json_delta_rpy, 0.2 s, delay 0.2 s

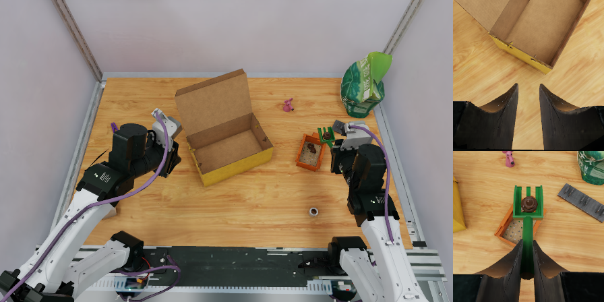R 282 -291 194, 93 7 -36, 10 -99 5, 13. L 240 169 226, 66 -50 -56, -60 -80 0, 23. Camera -162 10 956, 50 2 -87, 1 -100 -1

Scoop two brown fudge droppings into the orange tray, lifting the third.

{"right": {"position": {"x": -11.9, "y": 18.2, "z": 0.5}, "rotation": {"roll": -0.1, "pitch": 0.6, "yaw": 5.5}, "grip": 0.00}, "left": {"position": {"x": -0.2, "y": 0.3, "z": 0.0}, "rotation": {"roll": 0.0, "pitch": 0.1, "yaw": -0.1}, "grip": 0.27}}
